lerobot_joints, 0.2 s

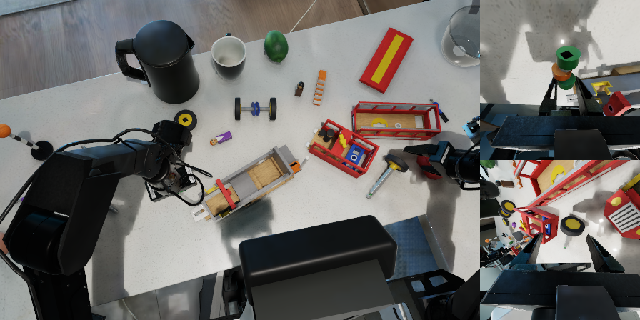R joints -31 109 -30 -18 43 16, 289 -389 95, 42 41 -81, -49 -65 -58, 78. L joints -26 123 -73 26 5 -37, 328 172 55, -3 -4 -100, 22 -98 3, 30. Camera 169 52 816, 26 -5 -96, -18 -98 0
{"right_j1.pos": -30.9, "right_j2.pos": 108.6, "right_j3.pos": -29.7, "right_j4.pos": -18.1, "right_j5.pos": 43.0, "right_j6.pos": 15.8, "right_grip.pos": 78, "left_j1.pos": -25.7, "left_j2.pos": 122.6, "left_j3.pos": -73.1, "left_j4.pos": 25.7, "left_j5.pos": 5.4, "left_j6.pos": -37.5, "left_grip.pos": 29}

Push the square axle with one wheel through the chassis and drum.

{"right_j1.pos": -32.7, "right_j2.pos": 110.8, "right_j3.pos": -31.0, "right_j4.pos": -16.7, "right_j5.pos": 44.5, "right_j6.pos": 14.9, "right_grip.pos": 78, "left_j1.pos": -25.7, "left_j2.pos": 122.6, "left_j3.pos": -73.1, "left_j4.pos": 25.7, "left_j5.pos": 5.4, "left_j6.pos": -37.5, "left_grip.pos": 0}
